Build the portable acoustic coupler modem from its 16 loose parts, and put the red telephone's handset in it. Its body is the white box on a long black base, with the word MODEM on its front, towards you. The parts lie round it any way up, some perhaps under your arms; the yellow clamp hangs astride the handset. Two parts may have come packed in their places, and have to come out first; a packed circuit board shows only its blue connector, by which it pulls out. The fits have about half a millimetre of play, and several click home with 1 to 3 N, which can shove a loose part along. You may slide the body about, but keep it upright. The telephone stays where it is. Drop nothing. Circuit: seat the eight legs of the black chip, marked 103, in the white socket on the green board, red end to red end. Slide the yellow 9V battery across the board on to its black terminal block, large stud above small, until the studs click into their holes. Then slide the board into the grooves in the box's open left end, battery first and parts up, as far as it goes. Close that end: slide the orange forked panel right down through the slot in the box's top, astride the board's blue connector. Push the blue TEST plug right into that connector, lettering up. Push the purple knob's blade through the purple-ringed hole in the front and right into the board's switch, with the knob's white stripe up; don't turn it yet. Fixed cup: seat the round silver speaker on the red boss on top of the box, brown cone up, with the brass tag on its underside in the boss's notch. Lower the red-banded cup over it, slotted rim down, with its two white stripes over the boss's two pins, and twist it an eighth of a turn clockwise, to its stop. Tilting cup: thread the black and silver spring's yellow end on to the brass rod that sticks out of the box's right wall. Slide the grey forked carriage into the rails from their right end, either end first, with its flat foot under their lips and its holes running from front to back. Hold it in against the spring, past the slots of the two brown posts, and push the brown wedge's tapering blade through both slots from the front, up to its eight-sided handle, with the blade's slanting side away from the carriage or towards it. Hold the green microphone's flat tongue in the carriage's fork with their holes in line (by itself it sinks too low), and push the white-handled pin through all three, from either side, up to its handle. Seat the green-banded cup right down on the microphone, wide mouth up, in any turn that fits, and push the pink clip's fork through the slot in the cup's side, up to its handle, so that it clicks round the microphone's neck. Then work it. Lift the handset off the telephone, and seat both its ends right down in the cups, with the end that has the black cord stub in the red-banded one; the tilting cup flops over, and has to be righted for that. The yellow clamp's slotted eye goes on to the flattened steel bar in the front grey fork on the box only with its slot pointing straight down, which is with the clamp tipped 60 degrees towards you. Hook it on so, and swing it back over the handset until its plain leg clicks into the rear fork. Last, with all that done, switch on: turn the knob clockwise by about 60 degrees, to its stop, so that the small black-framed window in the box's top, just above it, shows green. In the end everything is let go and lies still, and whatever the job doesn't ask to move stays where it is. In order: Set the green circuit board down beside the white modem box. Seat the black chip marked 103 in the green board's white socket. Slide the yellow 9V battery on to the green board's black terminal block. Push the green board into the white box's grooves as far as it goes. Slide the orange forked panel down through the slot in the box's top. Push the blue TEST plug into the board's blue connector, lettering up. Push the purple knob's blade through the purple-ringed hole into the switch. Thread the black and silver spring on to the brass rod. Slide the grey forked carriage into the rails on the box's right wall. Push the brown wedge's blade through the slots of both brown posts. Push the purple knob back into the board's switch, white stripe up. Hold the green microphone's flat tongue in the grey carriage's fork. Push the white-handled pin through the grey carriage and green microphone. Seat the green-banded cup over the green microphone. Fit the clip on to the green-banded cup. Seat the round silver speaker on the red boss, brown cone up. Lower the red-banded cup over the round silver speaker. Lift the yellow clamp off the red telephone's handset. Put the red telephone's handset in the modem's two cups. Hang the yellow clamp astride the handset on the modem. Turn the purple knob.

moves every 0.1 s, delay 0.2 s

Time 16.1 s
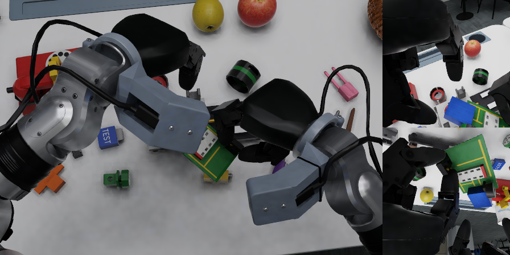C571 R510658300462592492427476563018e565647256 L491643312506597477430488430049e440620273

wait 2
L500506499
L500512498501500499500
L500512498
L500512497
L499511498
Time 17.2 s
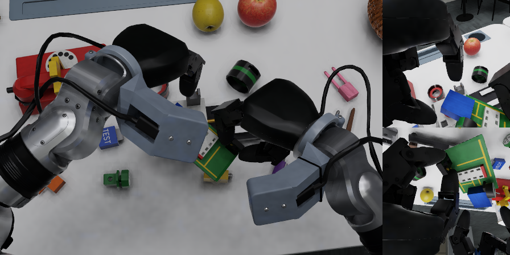C571 R510658300462592492427475563018e565647256 L492648312508597478430490429049e440623272

L500511497
L500511497
L501508497
L501505498
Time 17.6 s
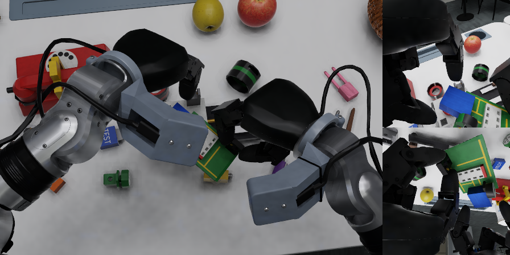C571 R510658300462592492427475563018e565647256 L491650311508597478430489429049e440624271

L501504498
L500504498
L500503498
L500503498
L500503499
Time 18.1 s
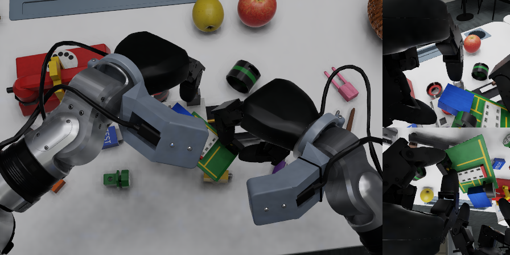C571 R510658300462592492427475563018e565647256 L492651311507597478430489429049e440624271

L500502499
hold
hold
L500500500500500499466
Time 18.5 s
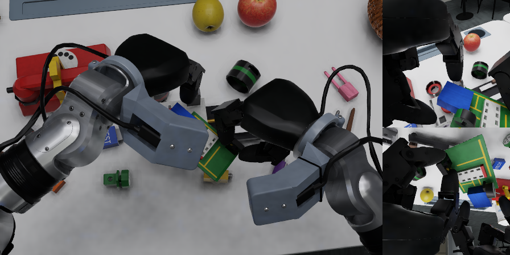C571 R510658300462592492427475563018e565647256 L492652311507597478430489430049e440625271

L500500500500500499466
L500500500500500499475
L500499500500500499487
L500499500500500499487
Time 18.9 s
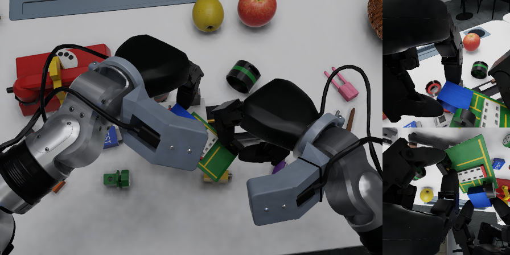C571 R510658300462592492426475563018e565647256 L492652311508597478430489430030e439625271

L500499501500500500487
hold
hold
hold
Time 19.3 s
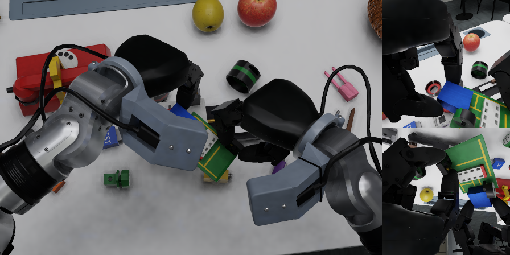C571 R510658300462592492426475563018e565647256 L492652311508597478430490430030e439625271

hold
R500500500500500500519
R501500499500500501519 L500500500
R501500499500500501514
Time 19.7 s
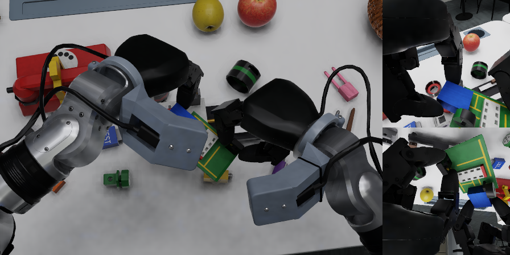C571 R510658300462592492427475563020e565647256 L492652311508597477430489430030e439625271

R500500499500500500510
R501495500500500500507 L499506499
R503490500500500500506 L497511499
R504488500499500500505 L497519487500499498490
